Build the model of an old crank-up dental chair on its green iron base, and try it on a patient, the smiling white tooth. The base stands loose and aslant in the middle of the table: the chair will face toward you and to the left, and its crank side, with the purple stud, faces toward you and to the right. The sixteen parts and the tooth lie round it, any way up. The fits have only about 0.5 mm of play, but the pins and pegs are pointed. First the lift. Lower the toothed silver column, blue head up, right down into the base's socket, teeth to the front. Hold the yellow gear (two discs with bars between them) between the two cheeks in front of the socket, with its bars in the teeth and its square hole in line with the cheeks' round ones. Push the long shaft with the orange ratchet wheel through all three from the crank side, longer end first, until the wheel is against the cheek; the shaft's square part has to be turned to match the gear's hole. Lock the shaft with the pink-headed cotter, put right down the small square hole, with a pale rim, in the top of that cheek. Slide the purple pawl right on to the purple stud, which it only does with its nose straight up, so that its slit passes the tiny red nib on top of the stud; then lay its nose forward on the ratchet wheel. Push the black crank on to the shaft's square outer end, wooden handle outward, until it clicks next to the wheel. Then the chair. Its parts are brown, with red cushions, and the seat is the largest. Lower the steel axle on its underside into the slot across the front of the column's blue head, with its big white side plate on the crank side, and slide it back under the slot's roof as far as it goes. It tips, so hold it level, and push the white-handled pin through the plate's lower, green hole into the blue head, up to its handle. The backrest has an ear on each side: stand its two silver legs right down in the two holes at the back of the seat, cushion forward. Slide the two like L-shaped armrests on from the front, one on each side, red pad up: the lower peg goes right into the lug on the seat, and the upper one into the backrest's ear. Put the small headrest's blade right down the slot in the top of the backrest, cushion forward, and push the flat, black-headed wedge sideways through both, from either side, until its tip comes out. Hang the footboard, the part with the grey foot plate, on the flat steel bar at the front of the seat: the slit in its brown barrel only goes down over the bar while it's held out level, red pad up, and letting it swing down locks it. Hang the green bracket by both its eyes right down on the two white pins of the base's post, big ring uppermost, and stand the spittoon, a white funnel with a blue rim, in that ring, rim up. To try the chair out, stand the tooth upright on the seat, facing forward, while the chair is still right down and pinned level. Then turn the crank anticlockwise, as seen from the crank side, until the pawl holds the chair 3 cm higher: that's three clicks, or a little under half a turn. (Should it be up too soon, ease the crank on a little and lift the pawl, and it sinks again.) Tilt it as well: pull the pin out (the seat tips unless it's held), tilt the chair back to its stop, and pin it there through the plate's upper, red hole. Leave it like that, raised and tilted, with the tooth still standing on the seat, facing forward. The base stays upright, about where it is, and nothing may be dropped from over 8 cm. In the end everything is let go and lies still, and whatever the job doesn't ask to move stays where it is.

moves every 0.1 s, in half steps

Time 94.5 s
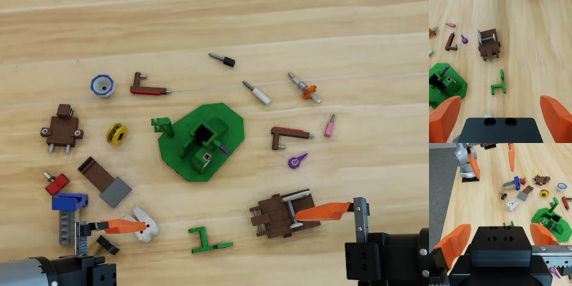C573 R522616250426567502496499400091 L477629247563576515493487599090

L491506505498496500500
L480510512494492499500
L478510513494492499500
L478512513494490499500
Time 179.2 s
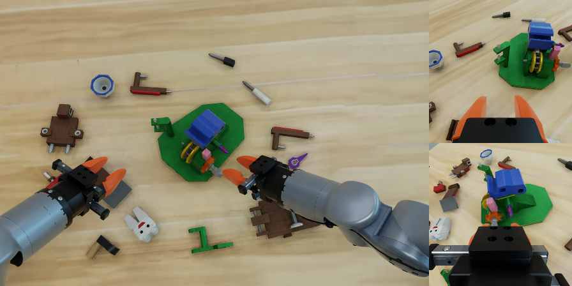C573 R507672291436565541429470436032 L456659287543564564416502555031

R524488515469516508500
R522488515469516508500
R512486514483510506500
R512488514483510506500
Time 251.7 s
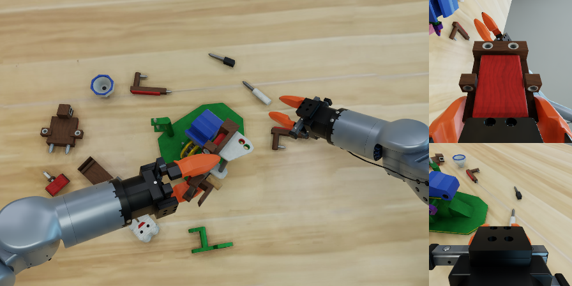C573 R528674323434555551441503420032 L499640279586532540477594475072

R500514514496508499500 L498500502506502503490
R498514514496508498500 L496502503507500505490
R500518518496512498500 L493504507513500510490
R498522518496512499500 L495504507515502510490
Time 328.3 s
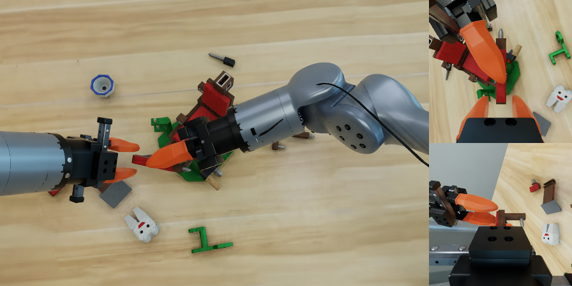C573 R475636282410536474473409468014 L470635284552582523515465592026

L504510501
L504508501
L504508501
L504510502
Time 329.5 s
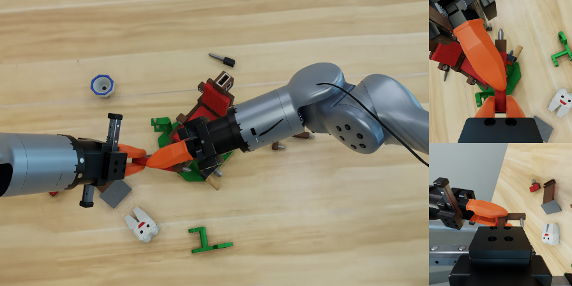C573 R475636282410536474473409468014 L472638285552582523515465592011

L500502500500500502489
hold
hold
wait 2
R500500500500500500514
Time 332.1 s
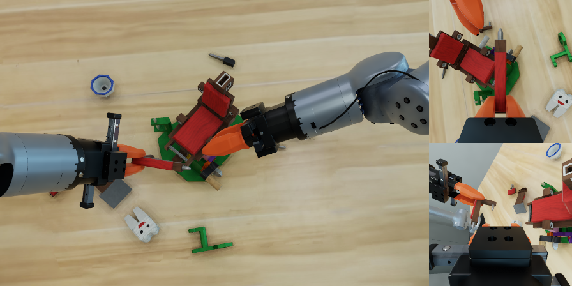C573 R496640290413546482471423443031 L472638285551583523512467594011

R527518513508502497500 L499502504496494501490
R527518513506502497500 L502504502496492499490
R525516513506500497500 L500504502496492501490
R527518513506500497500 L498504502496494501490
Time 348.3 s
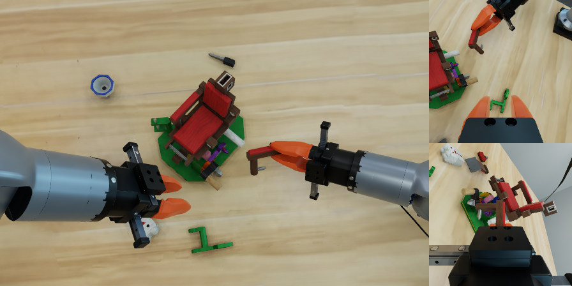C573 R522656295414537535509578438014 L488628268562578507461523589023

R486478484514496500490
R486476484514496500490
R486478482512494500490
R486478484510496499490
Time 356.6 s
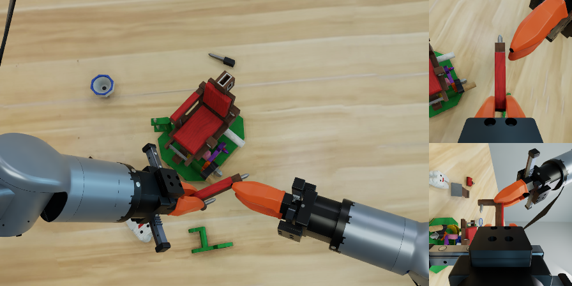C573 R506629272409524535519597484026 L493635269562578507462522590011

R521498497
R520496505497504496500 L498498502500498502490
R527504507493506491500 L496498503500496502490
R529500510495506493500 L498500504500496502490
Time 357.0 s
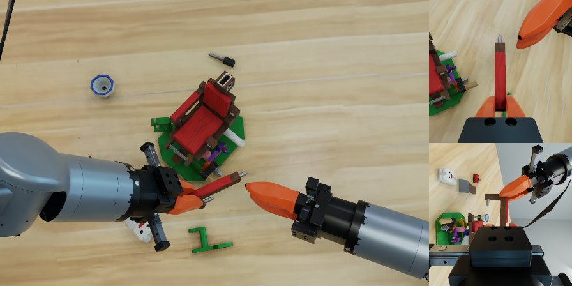C573 R510629273412529537523595480026 L493634270561578508461521589011

R529502510495508491500 L498500502502496502490
R529504510495508491500 L498500502502496502490
R519498506497504496500
R519502506497504496500 L498502502499496504490
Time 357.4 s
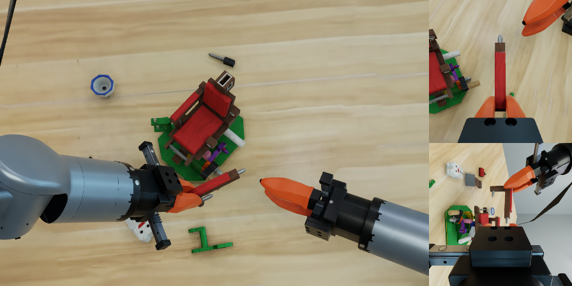C573 R515630274415535539528593476026 L492635270560579511458520589011

R525504509495506493500 L495506505499494504490
R529506510495508493500 L497508508501494504490
R527504511495508495500 L497510508501494504490
R527506511493506495500 L499508506499496504490
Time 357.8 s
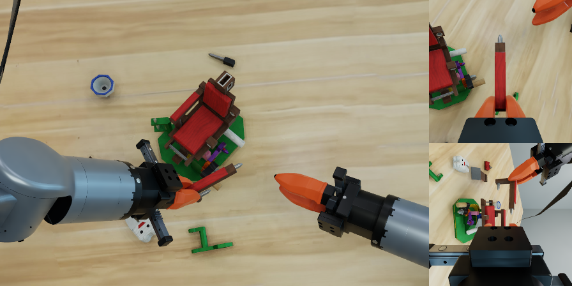C573 R521631276419541541531591471026 L491636272558581514454518587011

R529506512493506495500 L497510506499494504490
R531506512495508493500 L499508508501494504490
R519504506497506496500 L500506502
R517502508497506496500 L499512508500494502490
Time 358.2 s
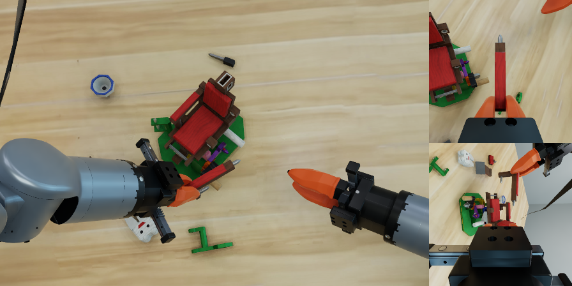C573 R526632278422545543533588466026 L491637273555582516450516585011

R523508509495506495500 L498518518501490504490
R527506511495508495500 L495524520501490506490
R529508512493508493500 L498522518499490506490
R527506511493508493500 L498524518499488506490
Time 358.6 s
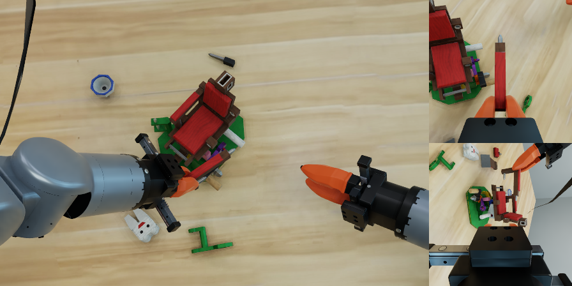C573 R531634280426551545535585460026 L490641278551583521443514581011

R519504508497506496500 L498516512501492504490
R513502506498504498500 L499518510501494504490
R514504504496504498500 L500520516501492504490
R514504504496504498500 L500524518501490506490
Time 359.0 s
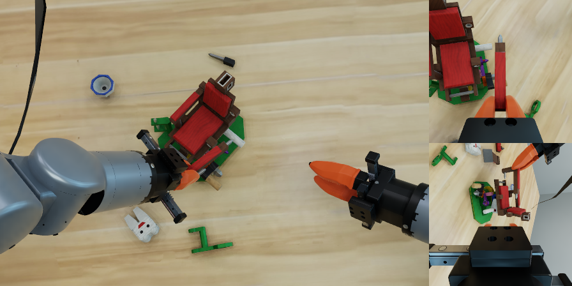C573 R534634281429553546535583457026 L490644281547584526438511578011

R513504506496504498500 L500522518501490506490
R512504503 L500520514499492504490
R510502503498504498500 L500518514499492504490
R510504503 L498516512501494504490
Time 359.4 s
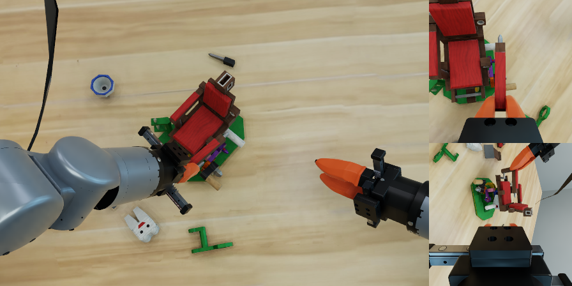C573 R536635282431555547535582455026 L490648285543585529433508574011

R504502501 L503514510502494502490
R504504501 L501514508501494504490
R502504498 L501514508501496504490
R502504498 L503512508500496502490
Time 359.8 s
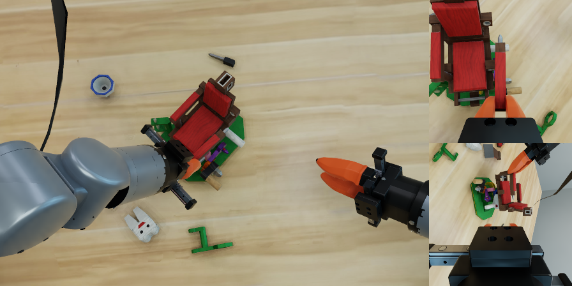C573 R536635282431555547535582455026 L490650287540586532430506571011

R502504498 L501510508500494502490
R502504498 L501508508502494502490
L501508506
L501510504500498502490
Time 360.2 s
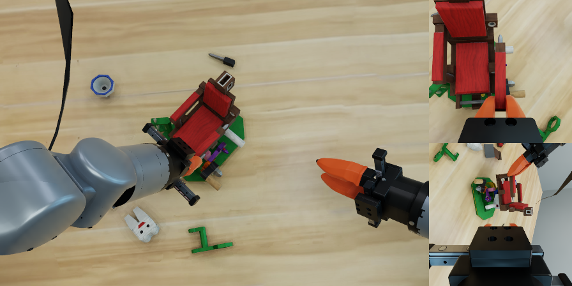C573 R536635282431555547535582455026 L490652288539586534428505569011

L499510506499496504490
L499506504
L502506502502498502490
L503506504
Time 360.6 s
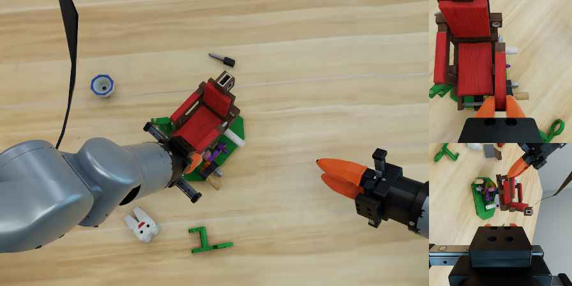C573 R536635282431555547535582455026 L490653290537586535427503568011

L503508504500496502490
L503508506
L503508504502498502490
L503508506
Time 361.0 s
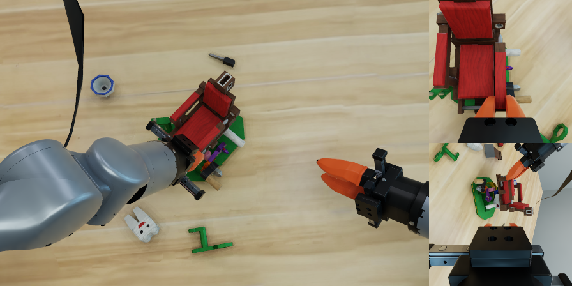C573 R536635282431555547535582455026 L491654291535586537425502566011

L504508502500498502490
L500504502
hold
hold
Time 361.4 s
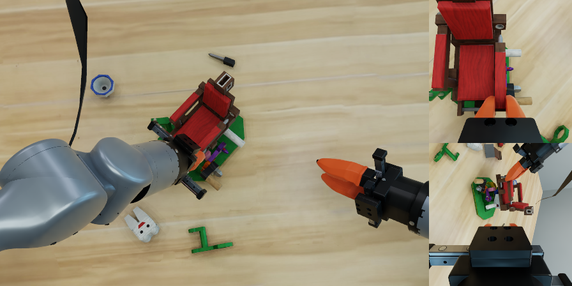C573 R536635282431555547535582455026 L491655291534586537425502566011

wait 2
L500502500500498498490
L500500500503498494490
L502500502
L505498505
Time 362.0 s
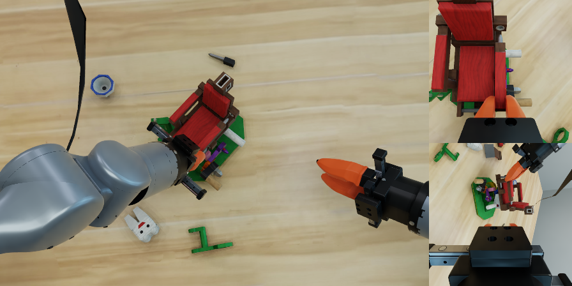C573 R536635282431555547535582455026 L491655292536585538424503565011

L507498509
L507500509
L505502507
L505502507
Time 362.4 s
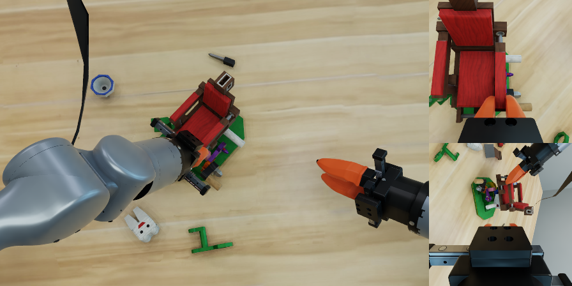C573 R536635282431555547535582455026 L493655293536585538424503565011

L507500507
L507500507
L505500507
L505500507
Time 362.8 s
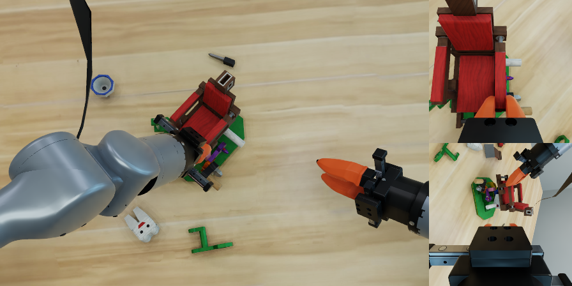C573 R536635282431555547535582455026 L494655294536585538424503565011

L507500507
L507500509
L507500509
L503500504
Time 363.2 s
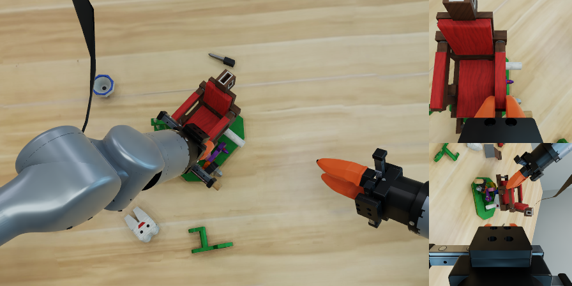C573 R536635282431555547535582455026 L495655296536585538424503565011

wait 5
L500498500
L500498500500500500514
L500500500500500500513
L500500500500500500510
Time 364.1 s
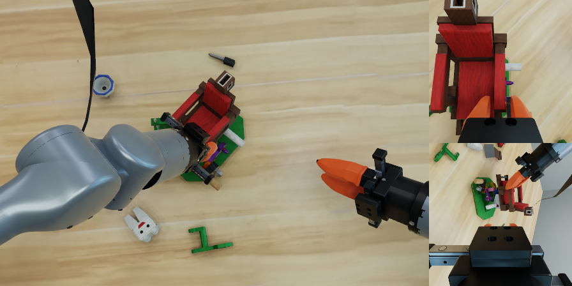C573 R536635282431555547535582455026 L495654296536585538424503565023

hold
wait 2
R497504506496502501500 L495490493
R494508513492504503500 L491480489
R494510519491506505500 L491470489
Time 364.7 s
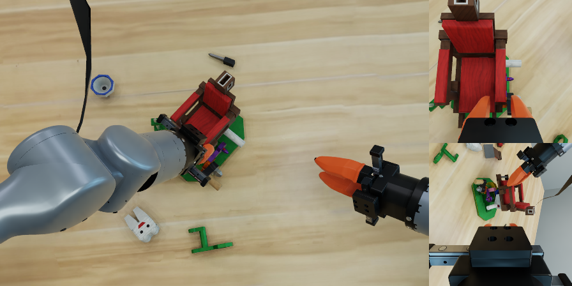C573 R536636283431556546533581452026 L493653294535586538424503565023

R496504514496504503500 L497478494
R496510514491506505500 L497482496502502502500
R493514521487508508500 L491482493503504504500
R493518525487510506500 L491478493505504505500
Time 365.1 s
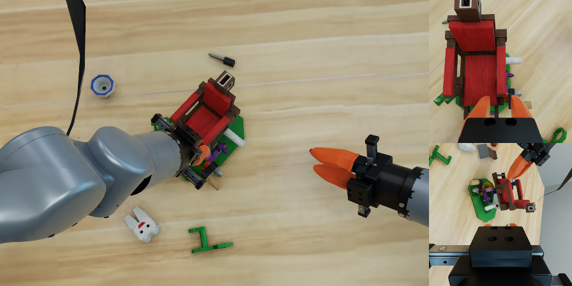C573 R534638287430555545527579445026 L492650293534586538425500566023

R496512518489508505500 L495482493
R494512517491506505500 L497490496503506504530
R493512525489508507500 L492494497505508509530
R493518525487508504500 L492496497505508509517
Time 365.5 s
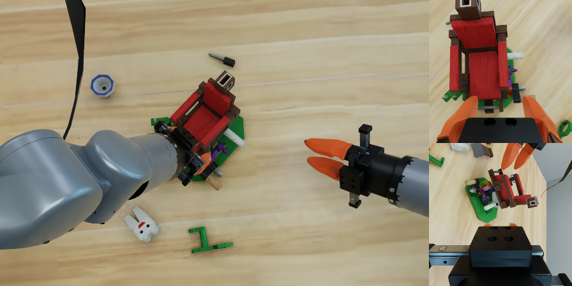C573 R533640291430556545520575437026 L490648292531587539428494569052

R493514527489508505500 L494496497505508509500
R491514525489508507500 L492496497507508509500
R496510516493506505500 L498496498503504504500
R496510516494504503500 L497498496503504504500
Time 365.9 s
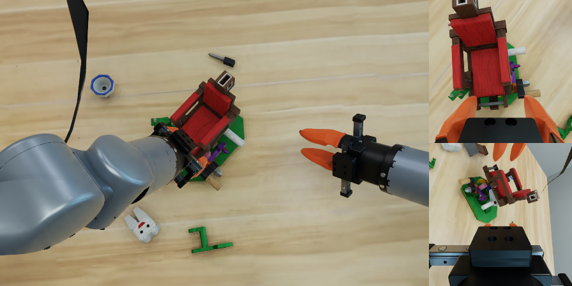C573 R532643295430556544515572432026 L488648292528587540432488572053

R493514521491504505500 L492498497505506507500
R491514527491506505500 L490500497505508509500
R493516527489508505500 L490500497503508508500
R491514525491508505500 L491500495503506508500
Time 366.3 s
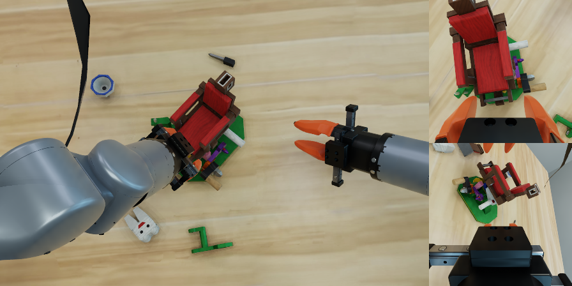C573 R530645300430556544509568427026 L486649291524588541437482575053

R493516525491506505500 L490500497505506509500
R496512518494504503500 L494498497503506506500
R495510520494504503500 L492500497503504506500
R491512523493506505500 L490500497503506506500
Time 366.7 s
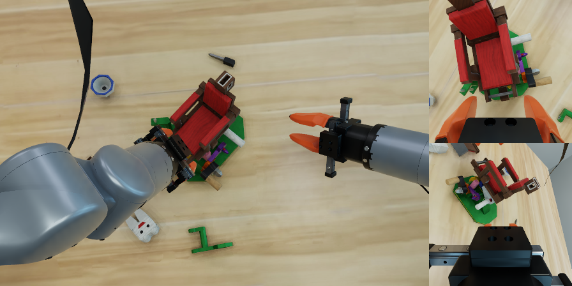C573 R529648304429556543504564423026 L484649291521588543441477577053

R491516527491506505500 L491502495503508508500
R493518525492506503500 L488500497503506508500
R493514527492506503500 L489502495503506508500
R491514525491506505500 L489502495503506508500
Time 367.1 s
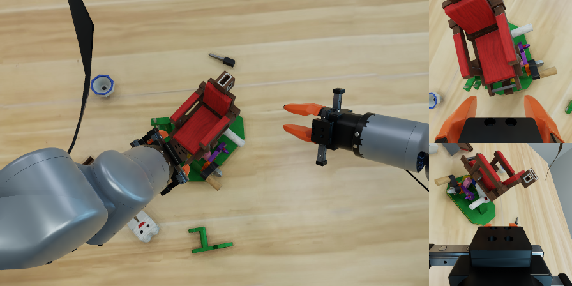C573 R527651308429557543499559420026 L482650291517588543446472579053

R491516525491506505500 L491500495503506506500
R496512518494504501500 L492500497501504504500
R494510519496504503500 L492500497501504504500
R491514523493504505500 L488502497503506506500
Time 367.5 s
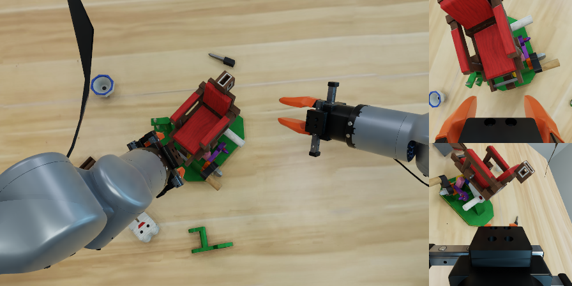C573 R526653312429557542495556417026 L480650290515589544451468581053

R493518525492504503500 L488502497503506508500
R493516527492506503500 L488502497503506508500
R491516525492506503500 L490502497503506508500
R491514525494504503500 L488502497503506506500
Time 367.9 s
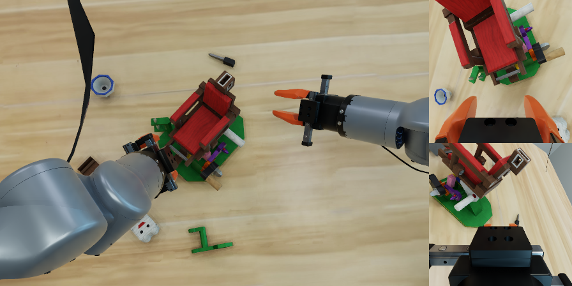C573 R524656317429557541491551414026 L477651289511589545456464582053

R491514525493504505500 L488502497501506506500
R493514523493506505500 L488502497501504506500
R493516523494506503500 L488502498503504506500
R491516525494504503500 L486504496503506508500
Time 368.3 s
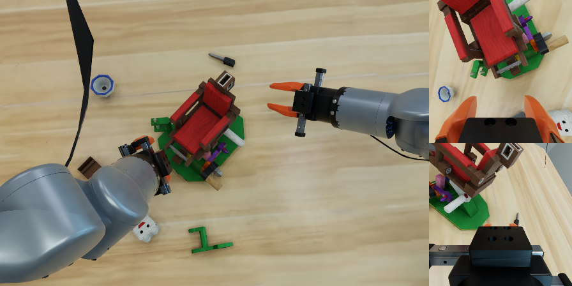C573 R523659322429557541487546412026 L474652289508589546461461583053

R491516525492504503500 L486504496501506508500
R491516525492506503500 L486504496501506508500
R491516525493506505500 L486504496503506508500
R491516525493504505500 L486504496503506506500
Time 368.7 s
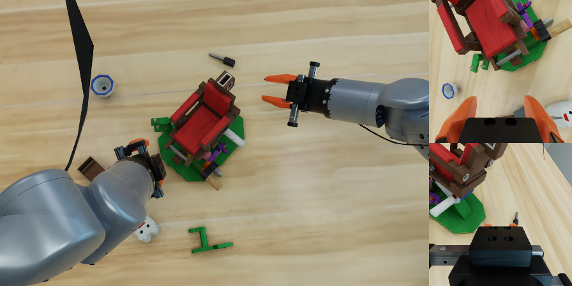C573 R521662327428557540482541410026 L471654288505589546468457585053

R493518525492504503500 L488502497501506506500
R493516523494506503500 L488502497501504506500
R491516523494506503500 L486504496501504508500
R491516523492504503500 L486504496501506508500
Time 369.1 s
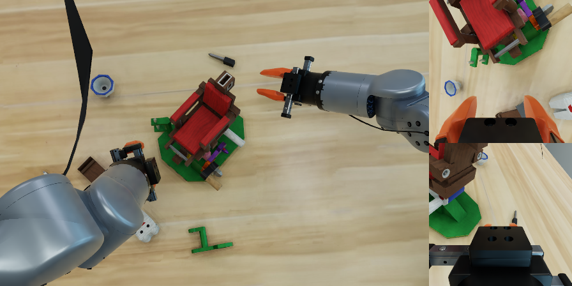C573 R519665331428557540478536409026 L468655288501589547474455586053

R491518523492504503500 L486504496501506508500
R493518525494506503500 L486504496501506506500
R491518525494506503500 L486504496501506506500
R491516525491506505500 L484504498503506508500
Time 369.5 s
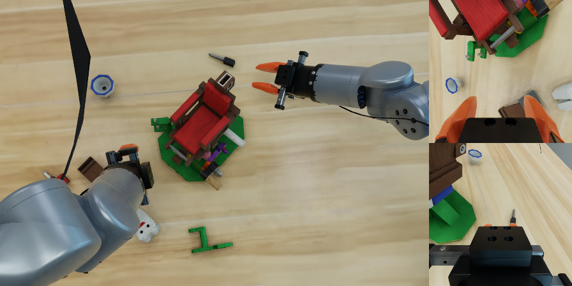C573 R517668336428557539474530408026 L465656287498588547480454586053

R491518525491504505500 L484504498503506508500
R493518521494504503500 L488504497501504506500
R493518521492506503500 L488504497501504506500
R491516523492506503500 L484506496501506508500
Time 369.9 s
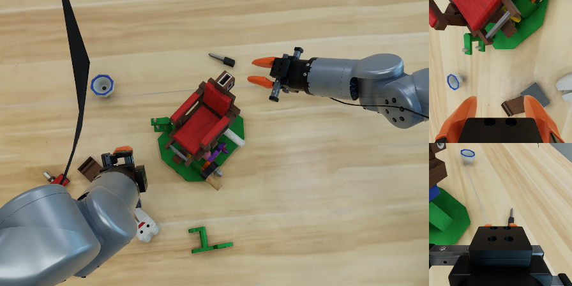C573 R516671340428558538470524408026 L462658287495588548486452587053

R491518523492506503500 L484506496501508510500
R491518523491506505500 L484506496501506508500
R491520523491506505500 L484506496501506508500
R491520523492506503500 L482506496501506508500
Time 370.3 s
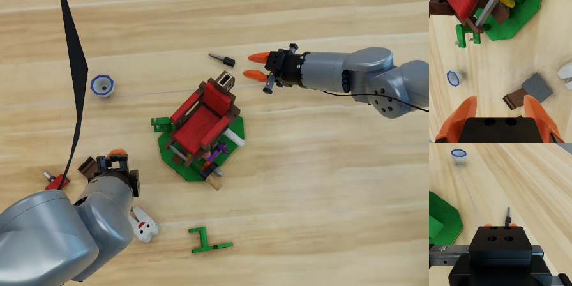C573 R514675345428558538465517408026 L458659286491587548494451587053

R489518523492504503500 L484506496501506508500
R489518521491506505500 L480508497501508510500
R491518521489506505500 L478510497500510512500
R489520521489506505500 L474510495500508514500
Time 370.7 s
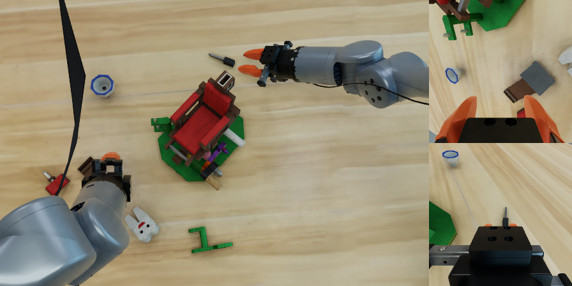C573 R512678349427558537461509408026 L454661285486586549503451587053

R489518523489508505500 L474510495500508514500
R492518517491506505500 L478510495498508512500
R492516513494504503500 L480510495499508510500
R492516513 L476510497500508512500
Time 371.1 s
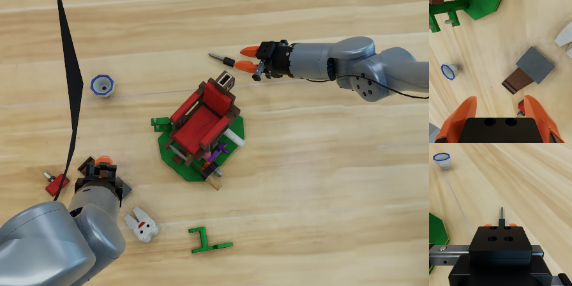C573 R510681352427558536458503409026 L449664284481585549514453587053

R491516511496502501500 L474512497500508514500
R491518509496502501500 L476512497498508514500
R491514507496502501500 L480510495498508512500
R492508503 L478512497498508512500
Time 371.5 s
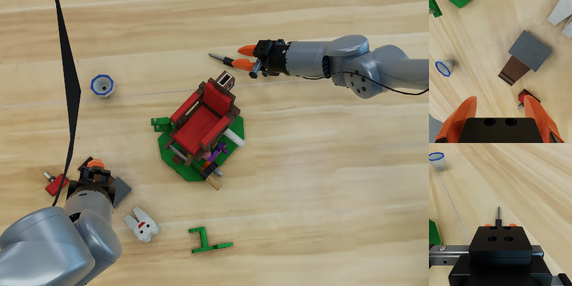C573 R509684354427558536456501410026 L444666284476583550524455586053

R494504499 L476514497498508514500
R496502499 L476514497498508514500
R496502499 L476514497498508514500
R496502499 L482510498499506510500
